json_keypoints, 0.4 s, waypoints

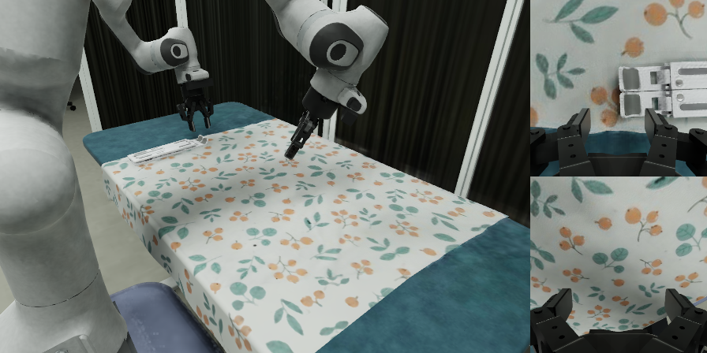R 533 -115 168, -31 34 -89, -73 -68 0, 85. L 547 432 53, 1 -27 -96, -100 -6 0, 50. Camera 16 -750 528, 50 73 -47, 82 -57 0
{"right": {"points": [570.6, -156.3, 274.3, 571.2, -79.5, 168.3, 494.5, -150.7, 167.9]}, "left": {"points": [545.0, 464.1, 168.3, 511.8, 429.7, 52.8, 581.7, 433.9, 52.7]}}

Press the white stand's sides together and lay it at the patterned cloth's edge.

{"right": {"points": [570.5, -156.4, 274.3, 571.4, -79.5, 168.3, 494.3, -150.8, 167.9]}, "left": {"points": [539.3, 461.0, 222.0, 489.3, 424.3, 106.6, 594.0, 432.0, 106.6]}}
